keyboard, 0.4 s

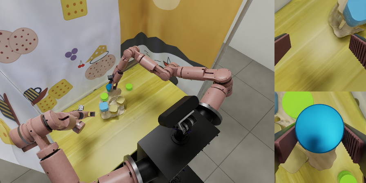R -194 1046 762, -42 90 -11, -23 0 97, 55. L -327 1022 543, 1 85 53, 100 0 -2, 80. Camera 1226, 0 82 57, 100 0 0

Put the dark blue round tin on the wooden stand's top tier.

R> d1 f9 w1 x6 L> z2
